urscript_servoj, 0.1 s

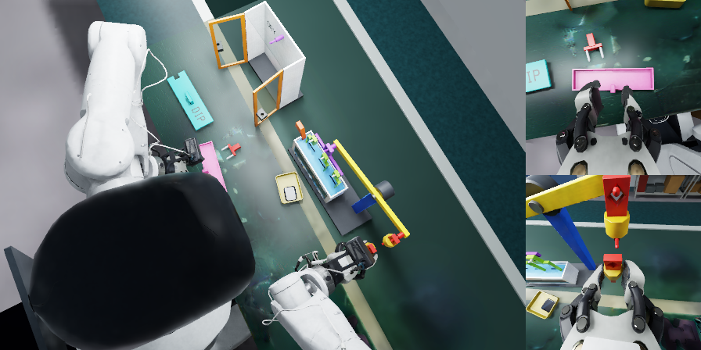R joints 24 -65 -62 -126 79 38 -80, 447 -152 209, 94 6 -33, 7 -100 0, 32. L joints 20 -28 73 -130 -24 46 73, 149 278 55, 70 -11 -70, -15 -99 0, 35. Camera 187 -75 1213, 10 21 -97, 90 -45 0
servoj([0.4178, -1.1355, -1.0887, -2.2045, 1.3866, 0.6572, -1.4013]) # right
rq_move(187) # right
servoj([0.3447, -0.4858, 1.2741, -2.2673, -0.4272, 0.8009, 1.2663]) # left
rq_move(182) # left

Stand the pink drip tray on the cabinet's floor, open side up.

rq_move(255) # right
servoj([0.3745, -0.5100, 1.2420, -2.2296, -0.4414, 0.7814, 1.2641]) # left
rq_move(179) # left
